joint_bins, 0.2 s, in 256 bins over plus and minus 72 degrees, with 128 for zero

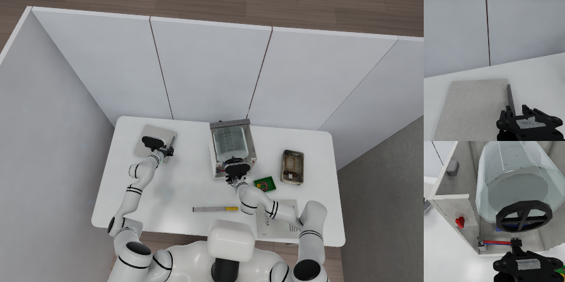R joints 48 107 -139 -98 16 77 68, 400 -49 109, 55 13 -83, 24 -97 1, 0. L joints -25 -106 -91 -65 -37 46 188, 514 286 72, 63 -10 -77, -17 -99 0, 27. Camera 34 44 1269, 41 2 -91, 9 -100 2

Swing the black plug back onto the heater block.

129 128 128 129 129 127 127 0 128 128 128 128 128 128 128 109
